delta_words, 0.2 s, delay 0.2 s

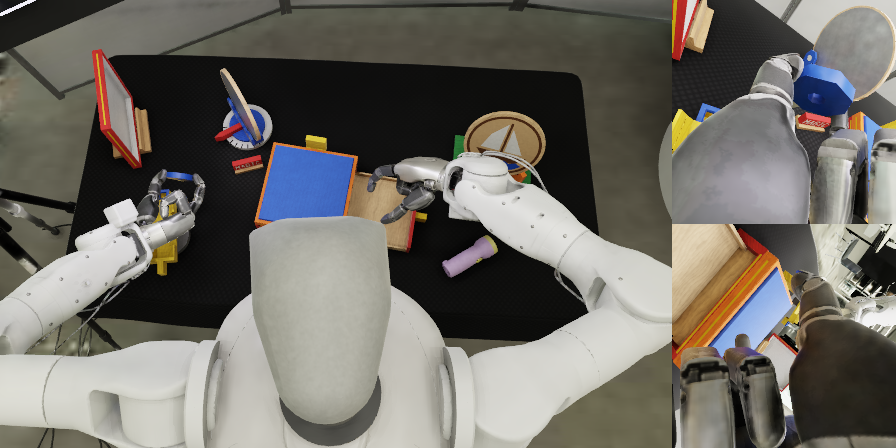R 92 1087 397, -56 74 -37, 29 -23 -93, 66, tips -51 -59 201, -49 -139 202, -22 -79 98, -2 -81 91, 17 -86 81. L -320 1058 449, 5 -1 100, 98 21 -5, 48, tips -47 69 197, -47 128 198, -24 80 97, -4 80 92, 15 86 82. Camera 1218, 0 95 31, 100 0 0

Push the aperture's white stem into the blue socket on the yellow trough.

R right 114 down 34 near 32 tipaway 6 ccw 2 tipright 15 close 7t501498500i501504500r500500500 L left 56 down 28 away 2 tipnear 15 ccw 7 tipright 11 close 48i500500500
